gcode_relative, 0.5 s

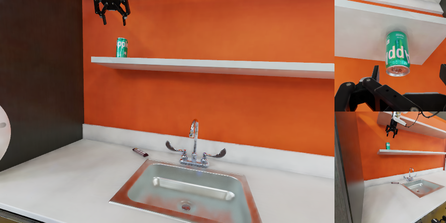R 677 146 656, 52 11 -84, -21 98 0, 88. Camera -78 -329 401, 95 25 -16, 26 -96 6

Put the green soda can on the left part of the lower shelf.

G91 G1 X-0.3 Y-0.3 Z-0.1 A0.0 B0.0 C0.0 S87.9
